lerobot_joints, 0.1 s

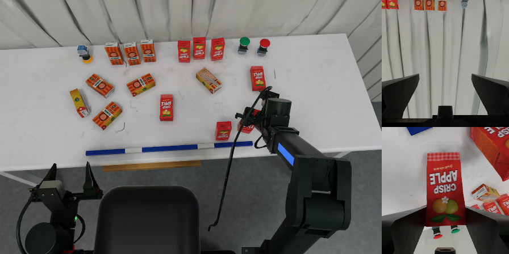R joints -5 109 55 3 -9 14, 449 -267 105, 63 10 -77, 19 94 27, 46. L joints 2 0 0 -1 0 -1, 244 256 253, 100 2 -2, -2 100 -4, 84. Camera 61 -48 927, 39 -1 -92, -2 -100 0
{"right_j1.pos": -5.1, "right_j2.pos": 108.8, "right_j3.pos": 55.0, "right_j4.pos": 3.0, "right_j5.pos": -9.4, "right_j6.pos": 13.9, "right_grip.pos": 55, "left_j1.pos": 2.5, "left_j2.pos": 0.5, "left_j3.pos": -0.2, "left_j4.pos": -0.8, "left_j5.pos": 0.5, "left_j6.pos": -1.1, "left_grip.pos": 100}

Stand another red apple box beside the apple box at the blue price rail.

{"right_j1.pos": -2.5, "right_j2.pos": 103.3, "right_j3.pos": 46.0, "right_j4.pos": 14.0, "right_j5.pos": -5.8, "right_j6.pos": 7.3, "right_grip.pos": 34, "left_j1.pos": 2.5, "left_j2.pos": 0.5, "left_j3.pos": -0.2, "left_j4.pos": -0.8, "left_j5.pos": 0.5, "left_j6.pos": -1.1, "left_grip.pos": 100}
